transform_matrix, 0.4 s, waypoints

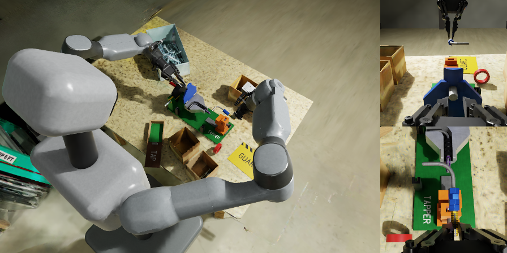R 580 -153 172, 5 38 -92, 100 -1 5, 10. L 579 146 172, -2 -93 -35, -100 2 1, 23. Camera -47 -406 1143, 41 33 -85, 63 -77 0
right matrix: -0.012 0.999 0.048 0.580 0.924 -0.007 0.382 -0.153 0.382 0.049 -0.923 0.172; gripper: 0.010
left matrix: 0.000 -1.000 -0.022 0.579 -0.354 0.021 -0.935 0.146 0.935 0.008 -0.354 0.172; gripper: 0.023

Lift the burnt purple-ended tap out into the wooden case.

right gripper: 0.000
left matrix: 0.006 -0.999 0.037 0.581 -0.676 -0.031 -0.736 0.073 0.737 -0.021 -0.676 0.220; gripper: 0.024
